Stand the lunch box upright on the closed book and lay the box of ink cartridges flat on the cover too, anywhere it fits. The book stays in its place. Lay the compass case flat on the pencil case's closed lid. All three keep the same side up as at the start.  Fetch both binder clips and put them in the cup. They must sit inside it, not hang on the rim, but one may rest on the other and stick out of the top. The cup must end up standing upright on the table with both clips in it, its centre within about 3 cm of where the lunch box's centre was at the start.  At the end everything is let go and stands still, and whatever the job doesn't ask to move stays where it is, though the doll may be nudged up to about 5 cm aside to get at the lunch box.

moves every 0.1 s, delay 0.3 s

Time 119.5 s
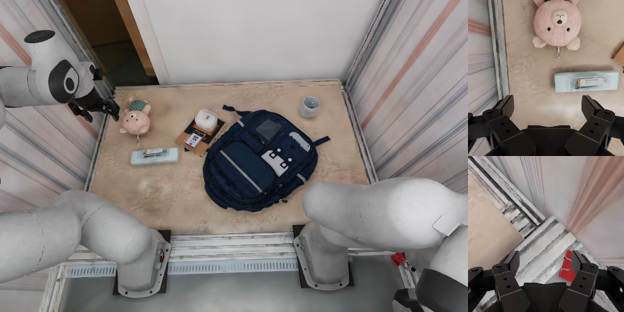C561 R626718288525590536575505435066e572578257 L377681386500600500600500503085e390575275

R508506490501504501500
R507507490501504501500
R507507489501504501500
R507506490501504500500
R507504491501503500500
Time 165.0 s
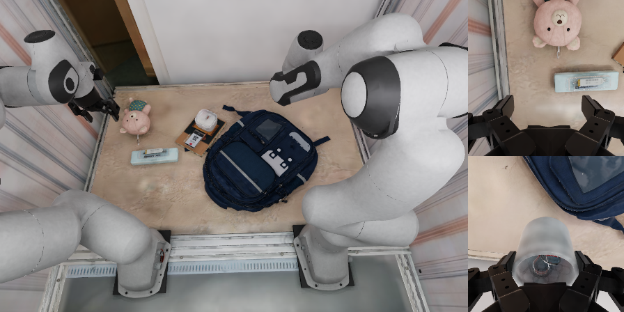C561 R543696433496594534401502483072e565575319 L377681386500600500600500503085e390575275

R459490508498494501490
R454490509498493501490
R461492510498495501490
R459494511498494501490
R457496512498494501490
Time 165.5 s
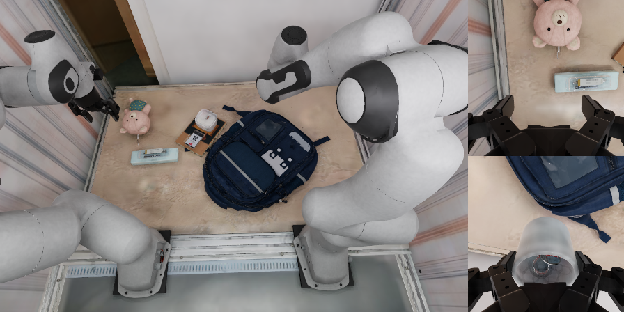C561 R529693433493594533403502474072e562575319 L377681386500600500600500503085e390575275

R452497513498493501490
R460498513499495501490
R458499513499495502490e492509520
R456499513498494501490
R451499513498493501490
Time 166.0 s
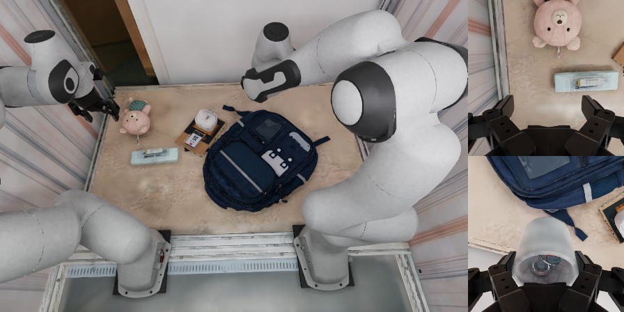C561 R512691432490594532407502464072e560576321 L377681386500600500600500503085e390575275

R460499513498495501490
R460500514499494501490
R459501514499494500490
R454502514499493500490
R461502514499495501490
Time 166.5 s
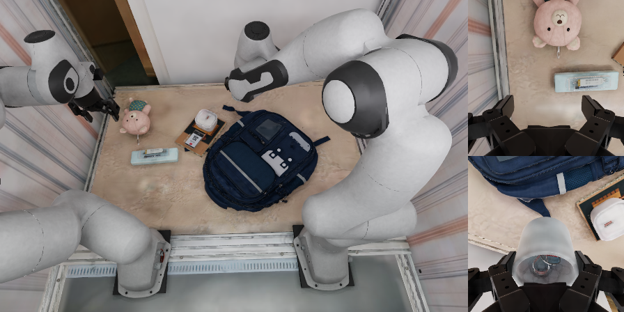C561 R498690432487594530410501457072e557578324 L377681386500600500600500503085e390575275

R458502514499495501490
R456502514499495501490
R451502514499494501490
R460502513499495501490
R458503513499495501490
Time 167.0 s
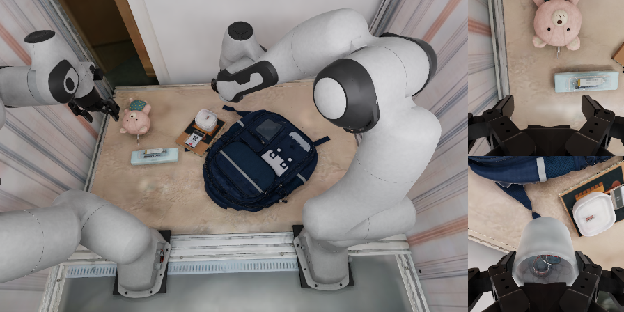C561 R485691432484594529414501449072e554581329 L377681386500600500600500503085e390575275

R456504513499495501490
R453504513499494501490e480521523
R448506513499494501490e477524524
R446507513499493501490
R452507514499493500490
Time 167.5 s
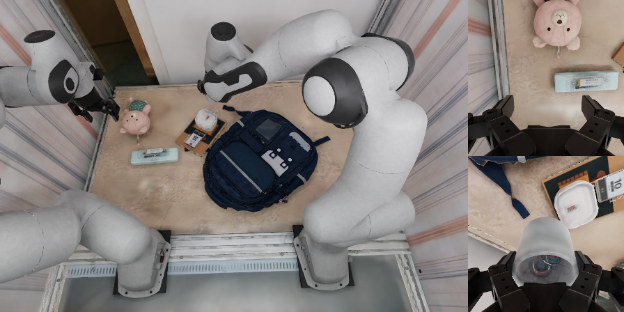C561 R469692432481594528419501441072e549585335 L377681386500600500600500503085e390575275

R453509515499493500490
R453510517500492500490
R460509517500493500490
R458511516500492500490
R455513516500492500490
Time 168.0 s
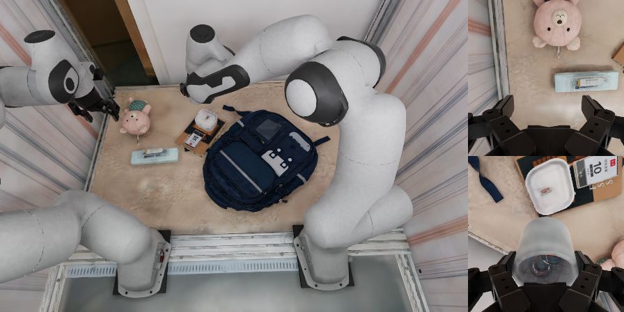C561 R452694431478594526424500434072e542591340 L377681386500600500600500503085e390575275

R463511516500494500490
R460513515500493500490
R458515516500493500490
R467512516501494500490
R465516515501494501490
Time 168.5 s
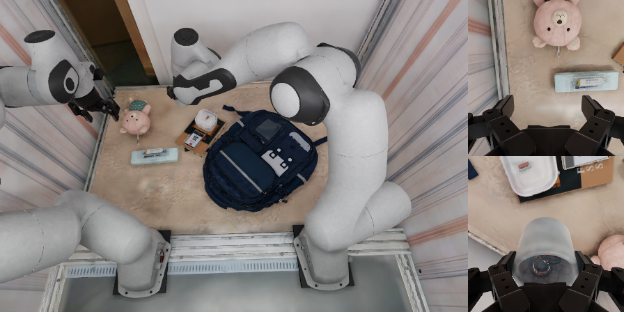C561 R438697432475594524430500428072e536598345 L377681386500600500600500503085e390575275

R463520515501494501490
R460525515501493500490
R458530515501493500490
R461536515500494500490
R466538516500495501490
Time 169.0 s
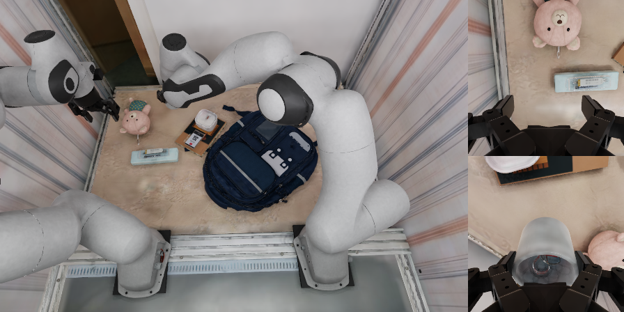C561 R426702432473593523436500423072e529607349 L377681386500600500600500503085e390575275

R474535516501496501490
R482532517501497500490e481541507
R487526516
R490521515
R490516513
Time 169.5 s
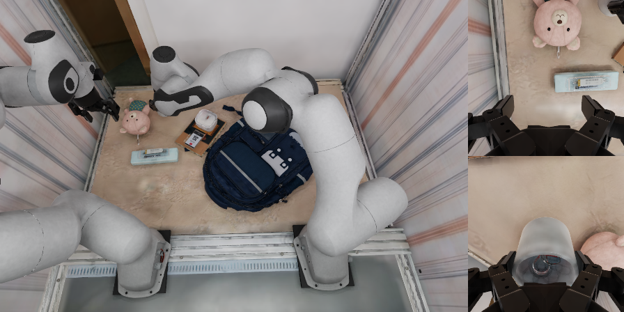C561 R414715432471593521441500419072e522620352 L377681386500600500600500503085e390575275

R492513511
R493511511
R494511510
R494510510
R494510510
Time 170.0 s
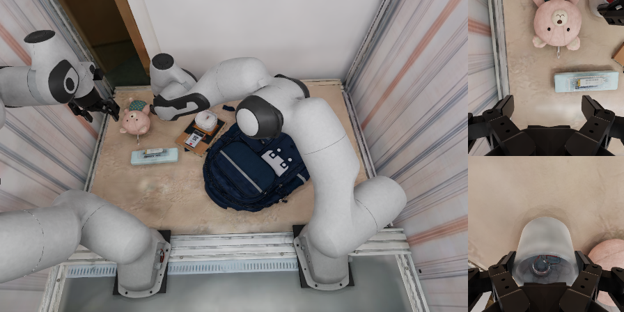C561 R413722433472594521442502418072e518626353 L377681386500600500600500503085e390575275

R494509510
R494508510501499503490
R494506510501499503490
R495504510
R495503510
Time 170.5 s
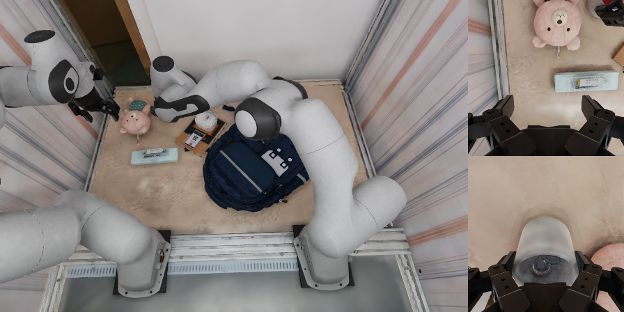C561 R413725433473594521442501418072e518628353 L377681386500600500600500503085e390575275

R495502510
R495502510
R496503508
R497503505
R498502502
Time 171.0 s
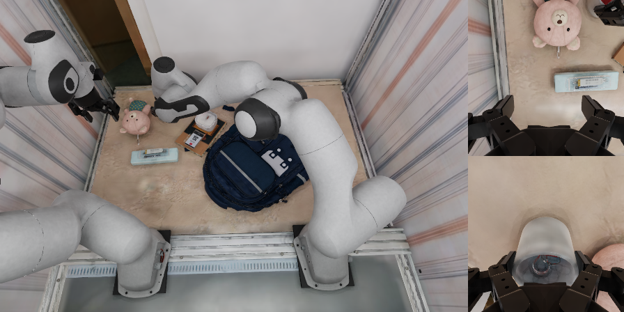C561 R412725434472594521443501418072e518629353 L377681386500600500600500503085e390575275

hold
hold
R500501498
R500501498
R500500498
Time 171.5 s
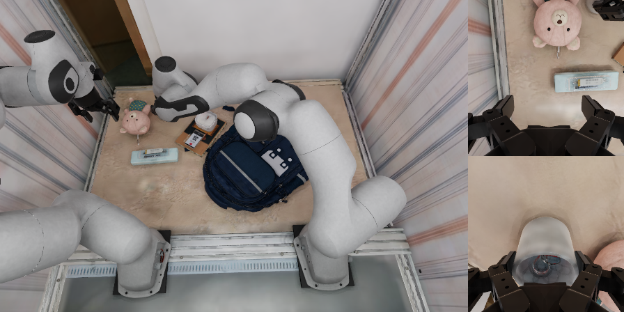C561 R411726436470593522443501418072e517631354 L377681386500600500600500503085e390575275

R500500498
R500500498
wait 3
R501500499499500500514
R501500499499500500513
R501500499499500500513
R501500499500500499508
hold
hold
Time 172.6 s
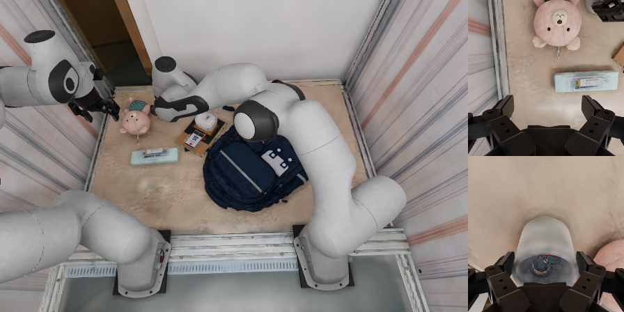C561 R411726436470593522443500418081e517631354 L377681386500600500600500503085e390575275

hold
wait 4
R501494500
R501488500
R503472499
R505458498
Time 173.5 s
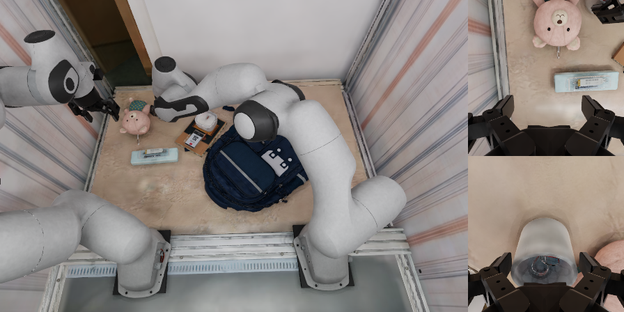C561 R411726435470593521443500418085e517631354 L377681386500600500600500503085e390575275

R508444495
R513437491
R517444488
R519453486
R517473486
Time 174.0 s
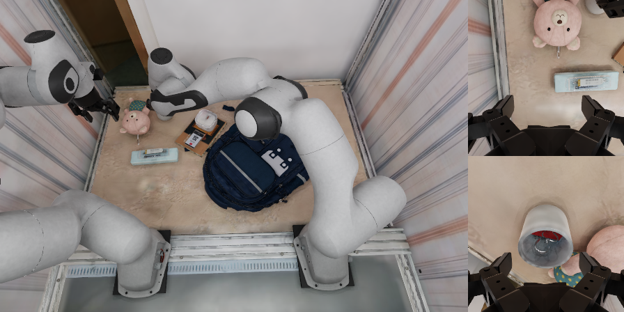C561 R410715436470593523443502418085e518626353 L377681386500600500600500503085e390575275

R514489488
R511500489
R509504491
R507503493
R506500494
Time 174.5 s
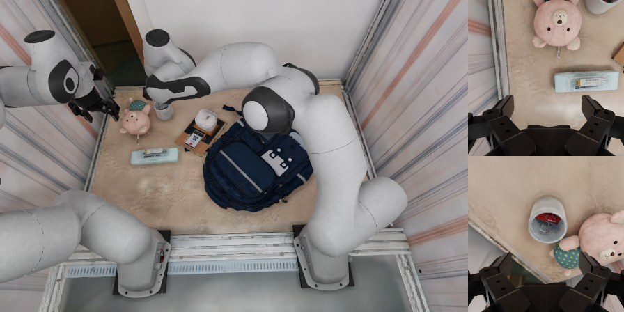C561 R413700435471593523443503418085e522616350 L377681386500600500600500503085e390575275

R505498496
R503497497
R501497499
hold
R498500501
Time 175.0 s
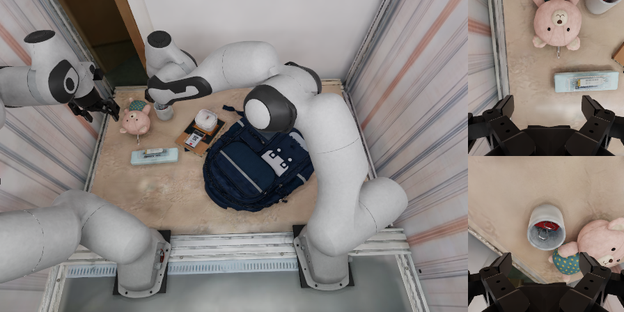C561 R415701433471593521443501418085e523614350 L377681386500600500600500503085e390575275

R498501501
R498502501
R498501502
R499501502
R499501502
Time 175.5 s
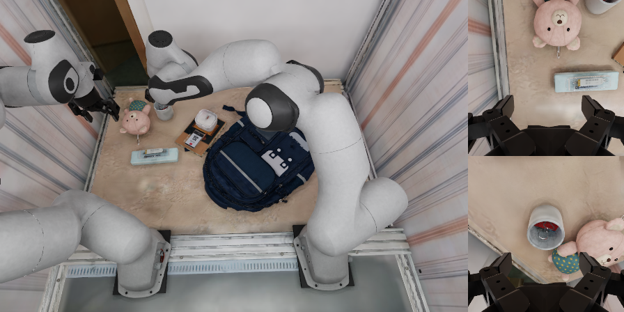C561 R415700433471593521443501418085e524613350 L377681386500600500600500503085e390575275

R499501502
R499501502
R498501502
R498501501
R498501501
R498501501
R498501501
R498501501
R498501501
R498500502
R498500502
R498499501
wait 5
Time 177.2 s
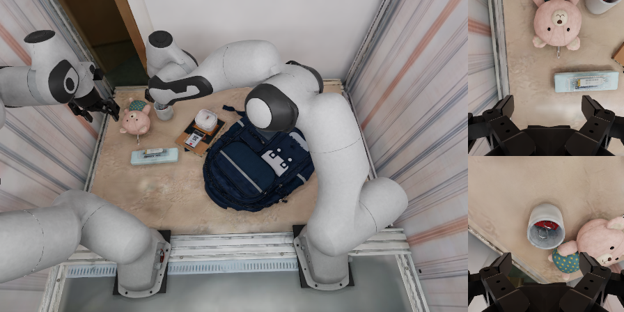C561 R415700433470593522443501418085e523613350 L377681386500600500600500503085e390575275

hold
hold
hold
hold
hold
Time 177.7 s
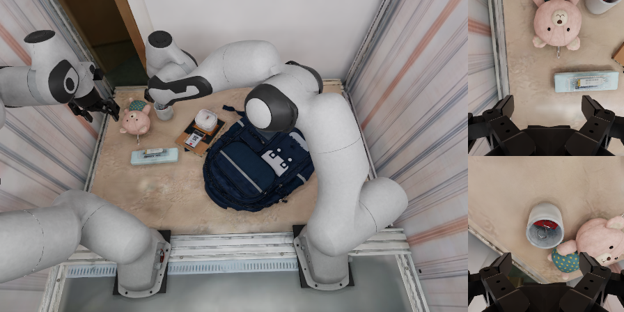C561 R414700433470593522443501418085e523614350 L377681386500600500600500503085e390575275

hold
hold
hold
hold
hold
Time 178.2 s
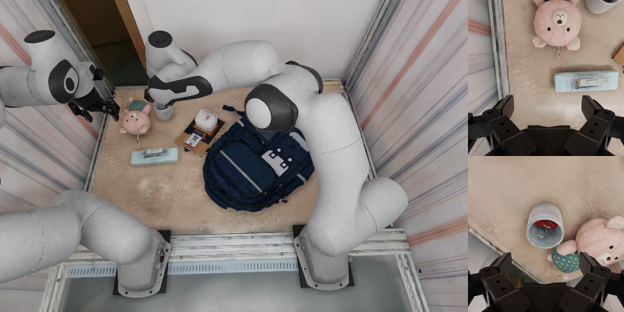C561 R414700433470593522443501418085e523614350 L377681386500600500600500503085e390575275

hold
hold
hold
hold
hold
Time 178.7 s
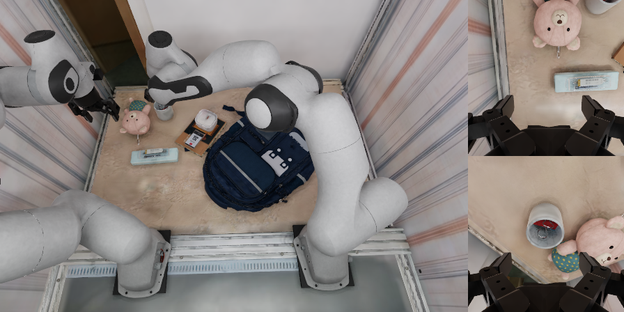C561 R414700433470593522443501418085e523614350 L377681386500600500600500503085e390575275

done
